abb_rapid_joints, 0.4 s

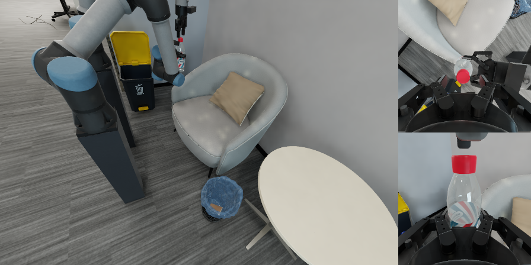R joints -149 -33 106 -233 -76 -5, 524 288 780, 66 67 -35, 72 -70 1, 62. L joints -190 -80 109 -118 -91 31, 530 291 905, -1 -1 -100, -65 -76 1, 71. Camera 161 -823 1242, 33 59 -74, 92 -38 11
T_ROB_R: MoveAbsJ [-149.0,-32.6,106.5,-233.1,-76.2,-5.4], vmax, fine, tool0;
T_ROB_R: g_MoveTo 62.4;
T_ROB_L: MoveAbsJ [-189.7,-80.2,108.9,-118.4,-90.6,30.7], vmax, fine, tool0;
T_ROB_L: g_MoveTo 71.3;

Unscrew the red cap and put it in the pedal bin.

T_ROB_R: g_MoveTo 22.9;
T_ROB_L: MoveAbsJ [-189.5,-78.7,110.2,-120.7,-90.4,30.7], vmax, fine, tool0;
T_ROB_L: g_MoveTo 58.7;
